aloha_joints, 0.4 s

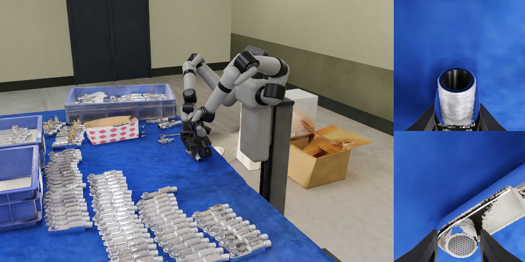R joints 44 151 84 -138 40 9 -55, 326 -20 31, 0 11 -99, 52 85 9, 32. L joints -109 24 -128 -101 -106 -9 20, 322 71 23, 4 -29 -96, 100 7 2, 28. Camera 910 1703 780, -32 -88 -34, -94 34 0
[-1.910, 0.412, -2.229, -1.758, -1.858, -0.154, 0.341, 0.32, 0.762, 2.639, 1.460, -2.417, 0.697, 0.159, -0.960, 0.35]

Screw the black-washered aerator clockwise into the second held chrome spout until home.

[-1.910, 0.412, -2.229, -1.758, -1.858, -0.154, 0.341, 0.17, 0.749, 2.628, 1.443, -2.394, 0.607, -0.005, -0.979, 0.49]
